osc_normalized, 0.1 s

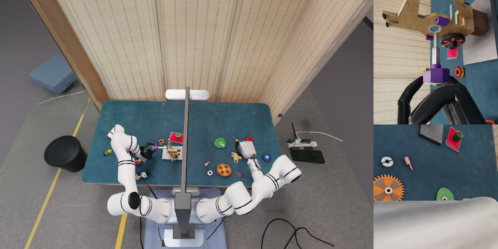R 364 -328 212, 33 62 -71, 89 5 46, 0, tips -19 101 109, -41 104 141, -35 73 84, -48 74 69, -61 80 56. L 414 200 142, 81 -50 -31, -35 2 -94, 44, tips 30 87 120, 52 127 139, 44 73 82, 57 75 69, 70 80 55. Camera -156 -2 1303, 54 -1 -84, -1 -100 1

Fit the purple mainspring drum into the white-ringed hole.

[0.000, 0.000, 0.000, 0.000, 0.000, 0.000, 1.00, 0.000, 0.000, 0.000, 0.000, 0.000, 0.000, 0.000, 0.000, 0.000, 0.000, 0.000, 0.000, 0.000, 0.000, 0.000, 0.000, -0.006, 0.002, 0.000, 0.000, 0.000, 1.00, 0.000, 0.000, 0.000, 0.000, 0.000, 0.000, 0.000, 0.000, 0.000, 0.000, 0.000, 0.000, 0.000, 0.000, 0.000]
